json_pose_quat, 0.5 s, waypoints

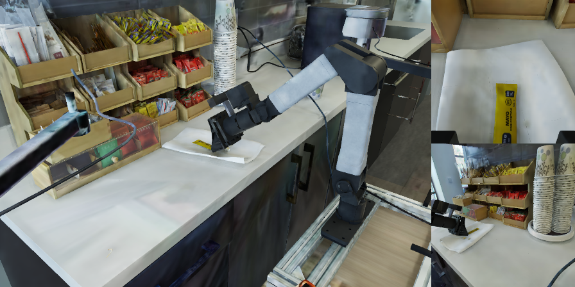R 420 27 14, 82 3 -58, 4 -100 0, 29. Camera -181 747 533, 57 -67 -47, -76 -65 0
{"arm": {"position": [0.420, 0.027, 0.014], "rotation": [0.006, -0.888, -0.017, -0.459], "gripper": 0.029}}

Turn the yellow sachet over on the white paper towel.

{"arm": {"position": [0.432, 0.028, 0.031], "rotation": [0.007, -0.889, -0.017, -0.458], "gripper": 0.027}}
